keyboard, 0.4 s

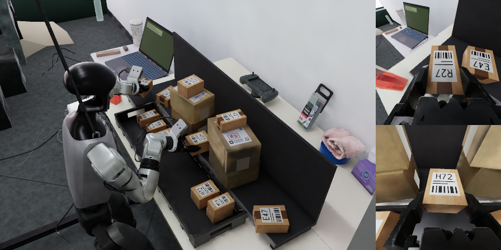R 14 891 976, 83 37 41, 45 0 -89, 61. L -209 877 1333, 34 49 80, 92 0 -39, 48. Camera 994, -1 64 77, 100 1 0

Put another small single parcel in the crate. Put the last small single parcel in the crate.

R> a18 f2 s25 q5 x10 L> d14 r11 s39 e10 x10
